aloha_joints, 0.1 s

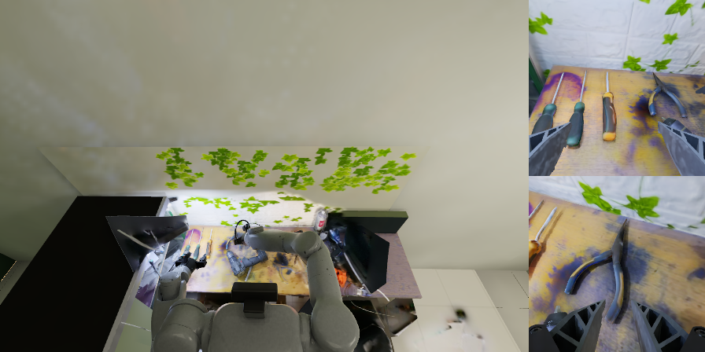R joints -17 -89 -31 -58 130 14 -20, 499 130 73, 37 39 -85, 41 -88 -23, 23. L joints 122 -69 -111 -116 -26 38 -14, 374 332 153, 79 -9 -60, -4 -99 11, 78. Camera -103 -43 1277, 67 4 -74, 3 -100 -3
[2.135, -1.206, -1.945, -2.027, -0.452, 0.656, -0.239, 0.99, -0.289, -1.557, -0.543, -1.010, 2.277, 0.243, -0.358, 0.29]

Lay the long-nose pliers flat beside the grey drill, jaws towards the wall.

[2.135, -1.206, -1.945, -2.027, -0.452, 0.656, -0.239, 1.00, -0.182, -1.380, -0.536, -1.326, 2.291, 0.182, -0.453, 0.81]
